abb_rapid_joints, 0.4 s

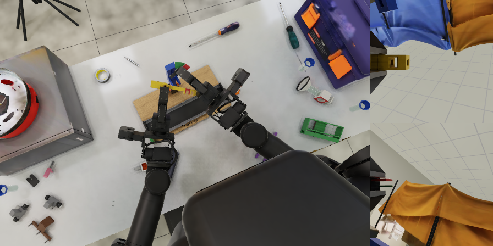R joints 14 -18 25 -110 -80 -4 25, 409 -40 305, 77 53 35, 46 -9 -88, 18. L joints 14 18 -33 -105 87 -13 -36, 380 30 286, 77 -44 45, -47 7 88, 22. Camera 158 49 893, 18 -7 -98, -36 -93 0
T_ROB_R: MoveAbsJ [13.6,-18.2,25.4,-110.4,-80.4,-3.6,24.6], vmax, fine, tool0;
T_ROB_R: g_MoveTo 17.7;
T_ROB_L: MoveAbsJ [14.4,18.1,-32.9,-105.0,86.7,-12.6,-35.6], vmax, fine, tool0;
T_ROB_L: g_MoveTo 22.1;

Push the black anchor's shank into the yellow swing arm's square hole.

T_ROB_R: MoveAbsJ [8.5,-22.3,24.9,-109.4,-83.4,3.2,25.0], vmax, fine, tool0;
T_ROB_R: g_MoveTo 0.0;
T_ROB_L: MoveAbsJ [14.4,18.2,-33.9,-105.2,86.4,-12.3,-35.2], vmax, fine, tool0;
T_ROB_L: g_MoveTo 0.0;
